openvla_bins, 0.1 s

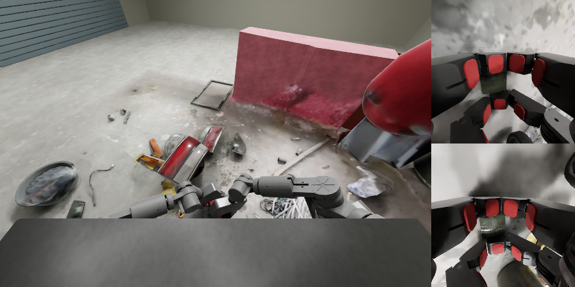R -2 485 894, -29 73 61, -88 3 -47, 1. L 3 393 974, 30 47 83, 89 -45 -6, 0. Base. Camera 995, 0 -64 -77

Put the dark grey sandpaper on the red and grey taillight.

129 127 127 129 128 128 0 129 127 127 128 128 128 0 128 128 128
